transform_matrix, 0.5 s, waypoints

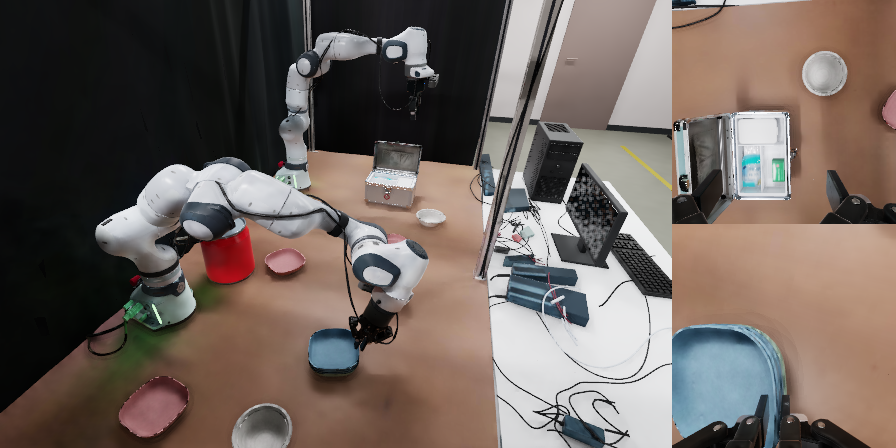R 634 -502 60, -33 -13 -93, 88 30 -36, 14. L 620 462 466, 8 3 -100, -4 -100 -3, 87. Camera 782 -1179 875, -27 82 -51, 95 31 0
right matrix: -0.324 0.885 -0.334 0.634 0.946 0.298 -0.128 -0.502 -0.013 -0.358 -0.934 0.060; gripper: 0.014
left matrix: 0.995 -0.043 0.085 0.620 -0.045 -0.999 0.025 0.462 0.084 -0.029 -0.996 0.466; gripper: 0.087

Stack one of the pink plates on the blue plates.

right matrix: -0.324 0.884 -0.336 0.635 0.946 0.298 -0.128 -0.491 -0.013 -0.359 -0.933 0.078
